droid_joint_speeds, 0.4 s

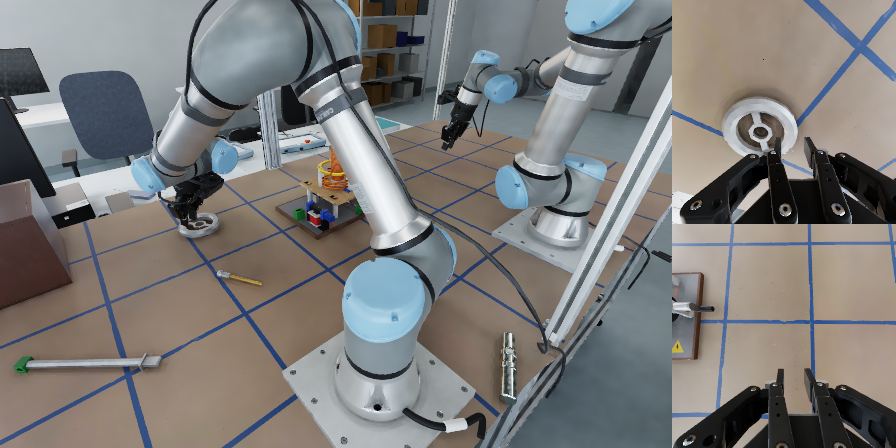R joints 60 -102 133 -135 -82 -30, 440 -425 157, 26 1 -97, 3 -100 0, 29. L joints -73 -121 -97 -37 95 163, 696 467 66, 22 15 -97, -55 83 0, 33. Camera -235 641 579, 66 -52 -54, -63 -78 -1

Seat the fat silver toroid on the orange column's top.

[0.00, 0.00, 0.00, 0.00, 0.00, 0.00, 0.68, 0.00, -0.07, 0.01, 0.06, 0.00, 0.00, 0.61]
